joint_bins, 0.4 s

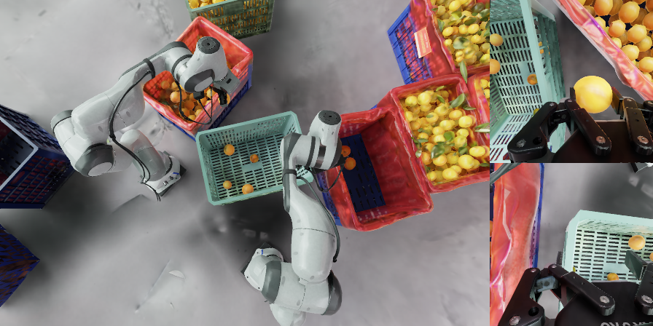R joints 9 -2 19 -109 -5 92 -32, 436 -177 334, -19 -20 -96, -87 48 7, 85. L joints -11 -25 0 -130 -3 106 31, 418 284 368, 1 -6 -100, 66 75 -4, 50. Camera 127 -99 1350, 13 12 -98, 66 -75 0

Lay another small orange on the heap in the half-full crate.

139 129 140 118 129 126 155 249 135 131 143 134 131 127 148 31
